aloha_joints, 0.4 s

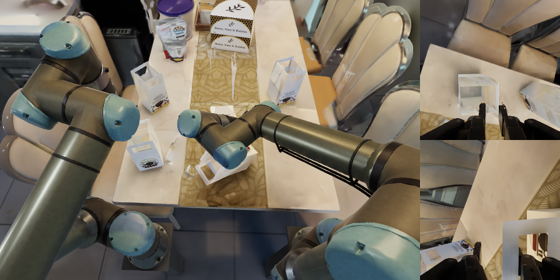R joints 130 -90 118 -112 -137 10, 363 -64 207, 40 -61 -68, -38 57 -73, 41. L joints 71 -127 113 -89 -82 57, 323 361 361, 26 8 -96, 93 26 27, 19. Camera -146 49 942, 53 3 -85, 3 -100 -2
[1.239, -2.213, 1.969, -1.558, -1.423, 0.995, 0.22, 2.272, -1.566, 2.063, -1.956, -2.396, 0.176, 0.46]

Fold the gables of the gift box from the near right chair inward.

[1.239, -2.213, 1.969, -1.558, -1.423, 0.995, 0.23, 2.240, -1.577, 2.085, -2.000, -2.400, 0.130, 0.46]
